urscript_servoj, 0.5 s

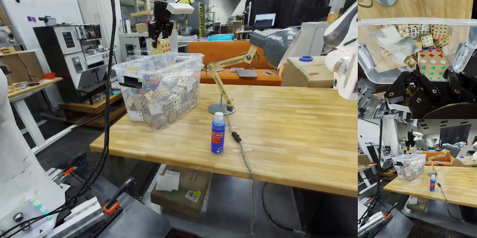R joints 8 18 -7 -91 20 109 -94, 656 91 364, 1 28 -96, -100 4 0, 58. Camera -12 -475 457, 71 51 -49, 56 -83 -6
servoj([0.1357, 0.3190, -0.1170, -1.5911, 0.3470, 1.9038, -1.6436])
rq_move(87)

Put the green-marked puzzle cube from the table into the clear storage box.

servoj([0.1447, 0.3599, -0.1077, -1.7050, 0.3748, 2.0546, -1.6893])
rq_move(201)
